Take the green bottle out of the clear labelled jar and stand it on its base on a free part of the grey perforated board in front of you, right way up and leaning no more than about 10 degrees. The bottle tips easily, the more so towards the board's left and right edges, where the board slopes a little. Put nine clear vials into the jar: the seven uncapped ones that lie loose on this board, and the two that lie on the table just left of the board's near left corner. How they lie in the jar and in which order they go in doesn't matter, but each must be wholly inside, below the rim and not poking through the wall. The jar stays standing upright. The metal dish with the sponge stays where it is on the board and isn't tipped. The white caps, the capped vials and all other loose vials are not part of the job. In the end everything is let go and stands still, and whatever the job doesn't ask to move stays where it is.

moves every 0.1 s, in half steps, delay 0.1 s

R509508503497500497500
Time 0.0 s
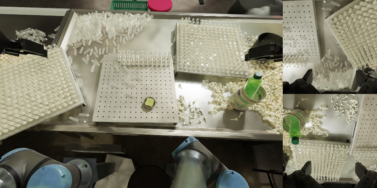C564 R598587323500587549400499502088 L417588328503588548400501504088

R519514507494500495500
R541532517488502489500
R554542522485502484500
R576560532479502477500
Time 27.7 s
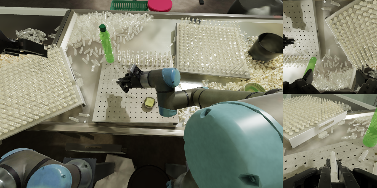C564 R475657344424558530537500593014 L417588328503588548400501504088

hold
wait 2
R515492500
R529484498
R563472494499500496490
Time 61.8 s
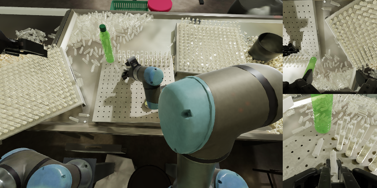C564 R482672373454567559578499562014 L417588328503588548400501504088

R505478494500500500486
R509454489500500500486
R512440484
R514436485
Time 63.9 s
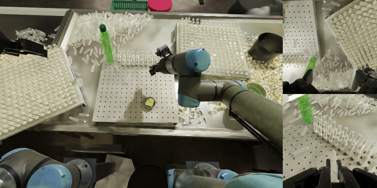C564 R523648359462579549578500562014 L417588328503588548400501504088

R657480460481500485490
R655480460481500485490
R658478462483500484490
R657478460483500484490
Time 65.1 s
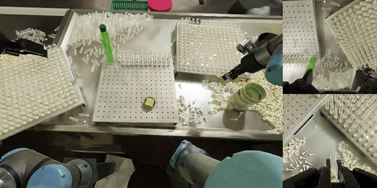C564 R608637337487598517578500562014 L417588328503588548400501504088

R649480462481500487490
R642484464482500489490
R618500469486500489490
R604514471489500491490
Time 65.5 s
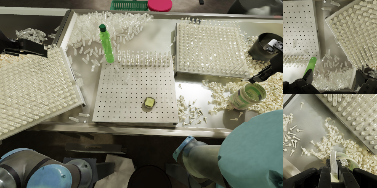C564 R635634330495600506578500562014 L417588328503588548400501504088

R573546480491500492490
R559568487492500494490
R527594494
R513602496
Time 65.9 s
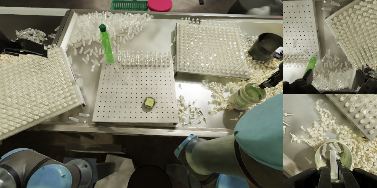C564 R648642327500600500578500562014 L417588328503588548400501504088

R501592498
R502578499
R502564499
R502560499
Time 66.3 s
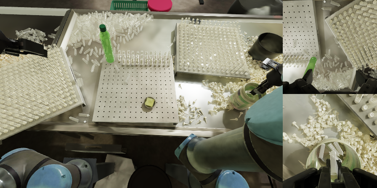C564 R648658326500600500578500563014 L417588328503588548400501504088

R499546498
R500536500
R500520500
R502510499
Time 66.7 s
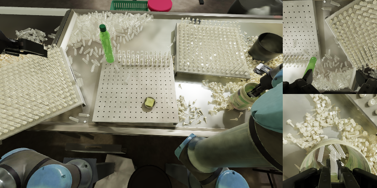C564 R648665326500600500578500563014 L417588328503588548400501504088

hold
hold
R499502498500500500514
R499502498500500500507
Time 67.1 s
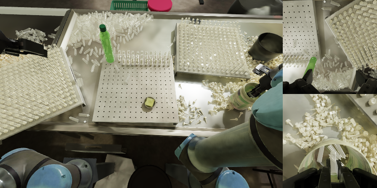C564 R648666326500600500578500563014 L417588328503588548400501504088

R500502500500500500507
hold
R502486499
R502470499
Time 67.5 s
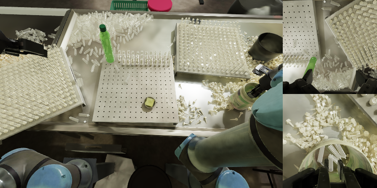C564 R648666326500600499578500563021 L417588328503588548400501504088

R502436501
R502414501
R501390502
R496382501
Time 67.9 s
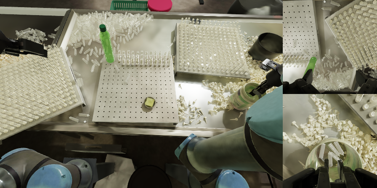C564 R648657326500600499578500563021 L417588328503588548400501504088

R482392503504504499500
R469410507506508498500
R441446511512512497510
R423466514513514496510
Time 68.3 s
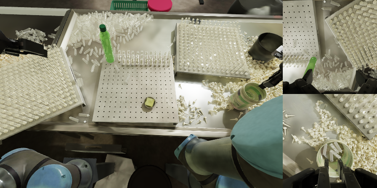C564 R645637327501600502580498560021 L417588328503588548400501504088

R389496518519518494509
R369510522522522496500
R351522525526526496500
R347524524528528496500
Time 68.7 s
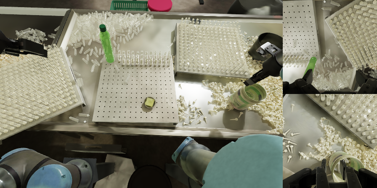C564 R625636330505599513586489549031 L417588328503588548400501504088

R345524525529528498500
R345524525529526498500
R345524525527526500500
R345526525527526500500
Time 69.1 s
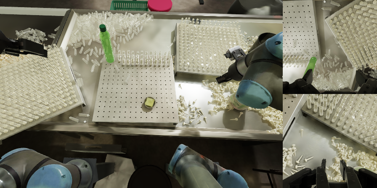C564 R597640335510595529593481531031 L417588328503588548400501504088

R345524525528526502500
R347524524530526502500
R344524523530524504500
R344526523530524504500
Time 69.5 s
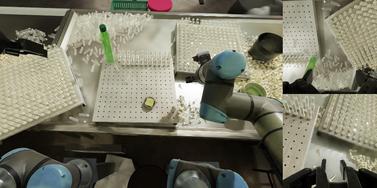C564 R569644339515588544597478511031 L417588328503588548400501504088

R344526523529522506500
R344526523529524506500
R345524525529522508500
R343524526531522507500
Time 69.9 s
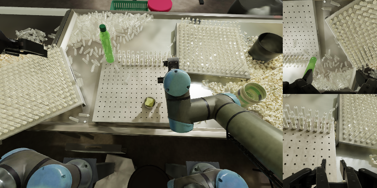C564 R541649343520580557598481493031 L417588328503588548400501504088

R345524525532520509500
R344524523532520509500
R352522523530518510500
R358522521530516510500
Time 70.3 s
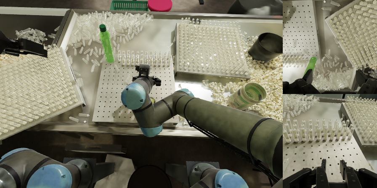C564 R513653348524568569597489477031 L417588328503588548400501504088

R378524519524512510500
R392528515519510507500
R416528512512506505500
R428528511507504502500
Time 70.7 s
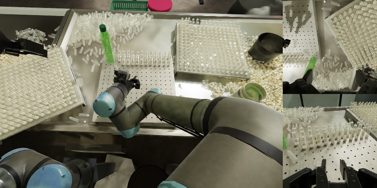C564 R492657351526559576595498469031 L417588328503588548400501504088

R454522507
R466518506
R485510500
R492506500
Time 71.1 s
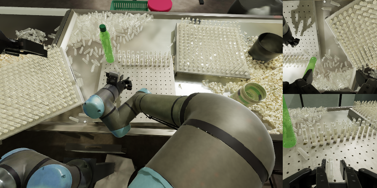C564 R484661352527558577595499468031 L417588328503588548400501504088

hold
hold
R501512504
R503522510
R505536515
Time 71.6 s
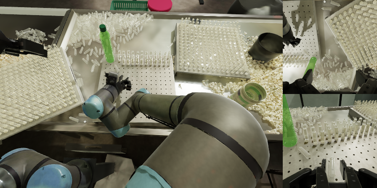C564 R483662353527558577595499468031 L417588328503588548400501504088

R506544519502502501500
R505540517
R504532513
R503522510
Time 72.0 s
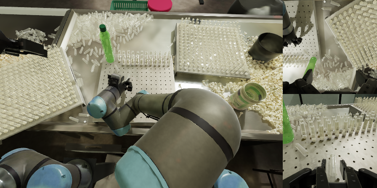C564 R484669355527557578594500467031 L417588328503588548400501504088

R502520508
R502512506
R501504502
R501500502498500501469
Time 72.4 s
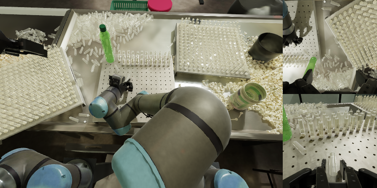C564 R484672356527557578594500467031 L417588328503588548400501504088

R499500502498500501469
R499500502500500500471
R498498501500500500486
R499488496500500500486
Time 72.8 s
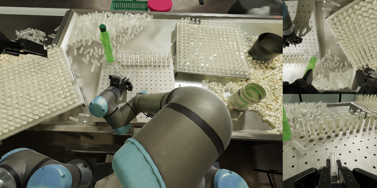C564 R484672357527557577594500467014 L417588328503588548400501504088

R497476490500500500486
R493454483
R492440479
R492438479
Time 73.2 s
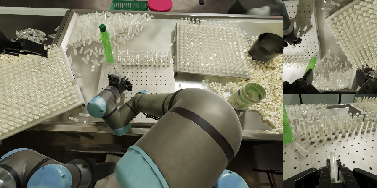C564 R484669355527557577594500467014 L417588328503588548400501504088

R494444481
R495460485
R497470488
R498486494
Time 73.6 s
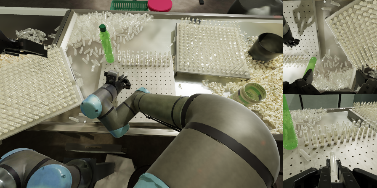C564 R483658352527557577594500467014 L417588328503588548400501504088

R499494498
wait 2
R512492499
R526484496
R560472491496500501490
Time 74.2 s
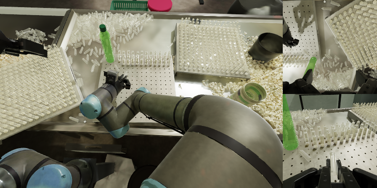C564 R483657351527557577594500467014 L417588328503588548400501504088

R582468488492500502490
R618468484485500505490
R639472482479500508490
R656476479476500509490
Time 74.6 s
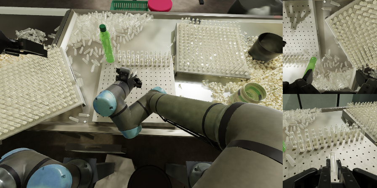C564 R500651349526562574594499467014 L417588328503588548400501504088

R658478476476500509490
R660480476475500507490
R660478476474500510490
R660480476474500510490
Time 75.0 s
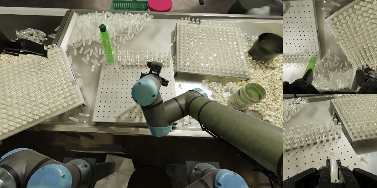C564 R528647345522575563594500467014 L417588328503588548400501504088

R660480476474500510490
R660480476476500509490
R658478476474500510490
R657480474474500510490
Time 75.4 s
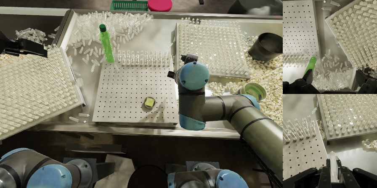C564 R557644340517585550594500467014 L417588328503588548400501504088

R658478476474500510490
R660478476476500509490
R660476478476500509490
R660478476475500507490
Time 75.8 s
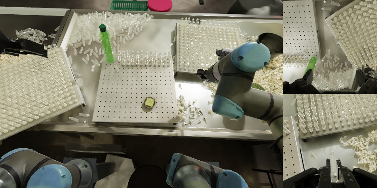C564 R586640336512593535594500467014 L417588328503588548400501504088

R658478478475500507490
R658478476474500510490
R660478478474500510490
R652480478476500509490
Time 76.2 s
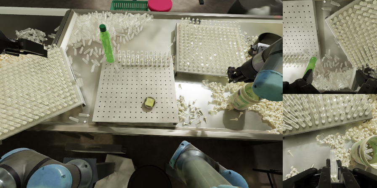C564 R611637332508597521594500467014 L417588328503588548400501504088

R644482478477500507490
R620496481481500508490
R606512483483500507490
R574546489487500506490
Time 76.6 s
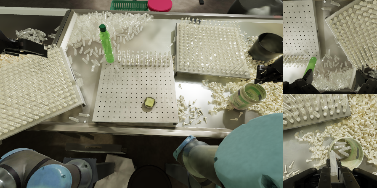C564 R637634328502600507594500467014 L417588328503588548400501504088

R558566491490500503490
R528590496
R513600496
R501594498
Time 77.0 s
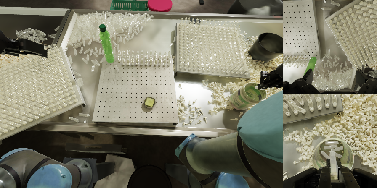C564 R648646326500600500594500467014 L417588328503588548400501504088

R502580499
R502564499
R500558500
R499544498
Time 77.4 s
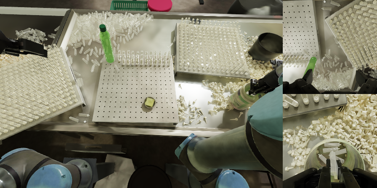C564 R648661326500600500594500467014 L417588328503588548400501504088

R500534500
R500518500
R500510500
hold
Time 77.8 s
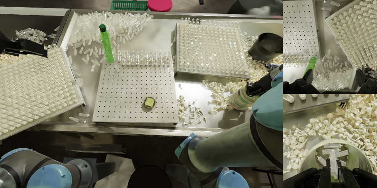C564 R648666326500600500594500467014 L417588328503588548400501504088

hold
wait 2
R500500500500500500514
R500500500500500500507
R500500500500500500507
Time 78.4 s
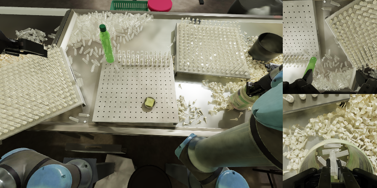C564 R648666326500600500594500467018 L417588328503588548400501504088

hold
R500484500
R500468500
R502432499
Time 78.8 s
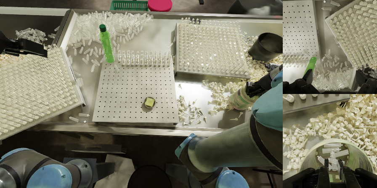C564 R648665326500600500594500467021 L417588328503588548400501504088

R502408499
R500384500
R496378501
R479392506502496501500
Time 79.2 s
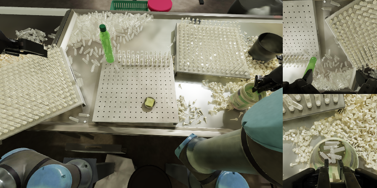C564 R648649326500600500594500467021 L417588328503588548400501504088

R464412511505492503500
R430452518509486508511
R411474522511484509511
R376506530516478512510
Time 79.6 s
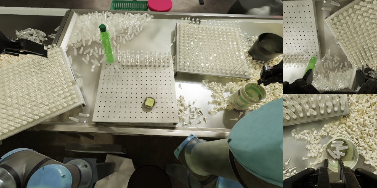C564 R640635328497600503596504472027 L417588328503588548400501504088

R358518534520474513500
R342528538523470514500
R342526538523470514500
R340526539524470512500
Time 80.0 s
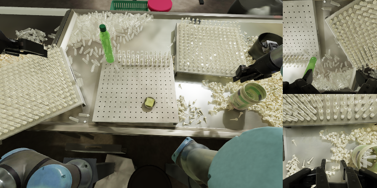C564 R615638334487598514598514489032 L417588328503588548400501504088

R340526539526470511500
R338528537526470511500
R338528537526472511500
R338528537528472509500
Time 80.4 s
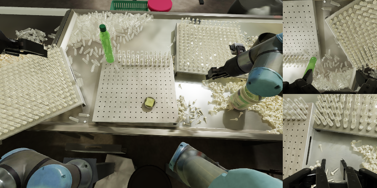C564 R586644341477594526597521511032 L417588328503588548400501504088

R338526537529474508500
R338528537529474506500
R340528537529474506500
R340530537529474506500
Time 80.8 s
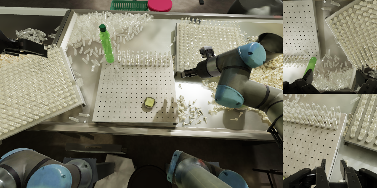C564 R557649348467587538593522530032 L417588328503588548400501504088

R340528537531474506500
R338528537531476506500
R337528535532476503500
R339530535532478503500
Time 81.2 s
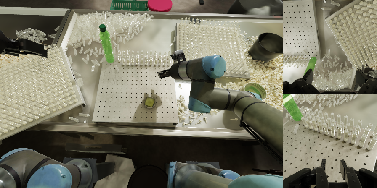C564 R532653354459578547587517547032 L417588328503588548400501504088

R339530535532478501500
R348526536532480501500
R352526535532482501500
R372528532527486500500
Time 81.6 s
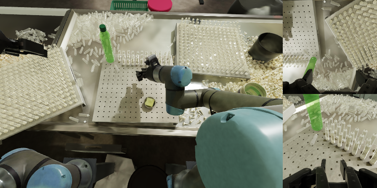C564 R500659362450566556578506562032 L417588328503588548400501504088

R383530528521488500500
R410528520513492500500
R425528516508496500500
R451524510
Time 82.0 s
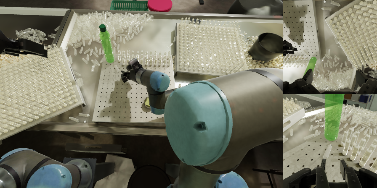C564 R480664366446559561574498567032 L417588328503588548400501504088

R465518508
R485508505
R492502502
hold
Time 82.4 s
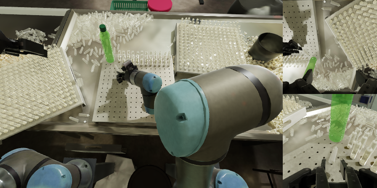C564 R475667367446558561574497567032 L417588328503588548400501504088

hold
R491506511
R483512520
R476518530
R472522531
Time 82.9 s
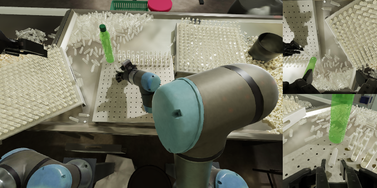C564 R473668370446558561574497567032 L417588328503588548400501504088

R477520528
R482516518
R489510512
R489510512
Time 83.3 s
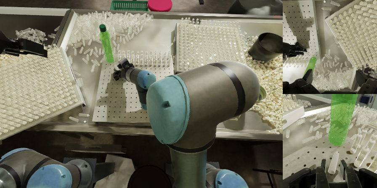C564 R469671374446558561574497567032 L417588328503588548400501504088

R492506509
R497504503
R500500500502498499468
R500500500502498499468
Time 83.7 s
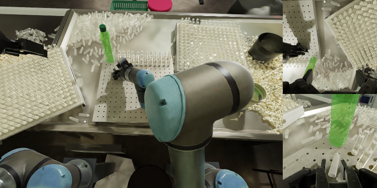C564 R467672375446558561574497567031 L417588328503588548400501504088

R500500500500498500470
R502502499498500501486
R510496491498500501486
R516490483500500500486
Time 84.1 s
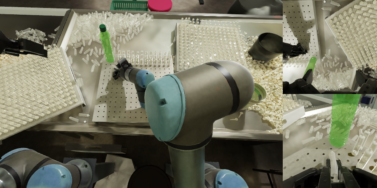C564 R467672375446558561573497568014 L417588328503588548400501504088

R530478468
R538470460
R541468457
R535472463
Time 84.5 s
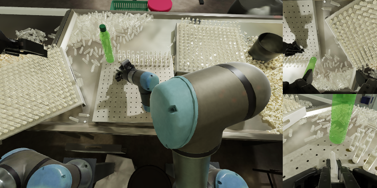C564 R472669370446558561573497568014 L417588328503588548400501504088

R526478474
R520484482
R510490491
R503494497
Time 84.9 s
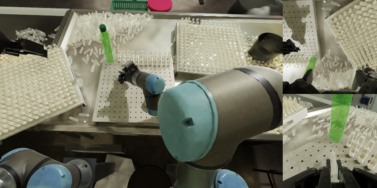C564 R477665365446558561573497568014 L417588328503588548400501504088

hold
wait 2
R513492496
R529484493
R564472485497500497490
